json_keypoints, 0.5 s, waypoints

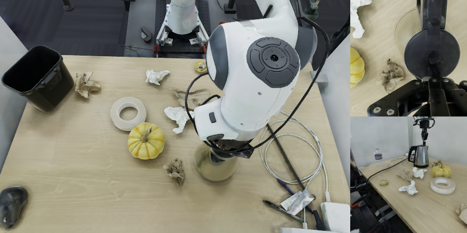R 740 84 201, 1 0 -100, 60 80 0, 0. Camera 928 -44 766, -45 1 -89, 0 100 1
{"arm": {"points": [739.7, 83.8, 320.6, 734.3, 76.1, 200.5, 746.4, 92.1, 200.6]}}

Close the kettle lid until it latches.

{"arm": {"points": [731.4, 82.6, 341.9, 725.0, 75.6, 221.8, 737.3, 91.4, 221.9]}}
